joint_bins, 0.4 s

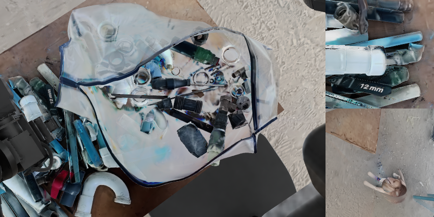R joints 23 -11 -31 -155 1 72 47, 366 -326 241, 78 24 -58, 28 -96 -2, 105. L joints -20 57 -18 -99 110 69 56, 420 352 108, 29 0 -96, -1 -100 0, 40. Camera 164 182 970, 17 -11 -98, -54 -84 0

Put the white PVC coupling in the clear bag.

128 128 128 128 128 128 128 255 122 124 119 114 111 145 109 62
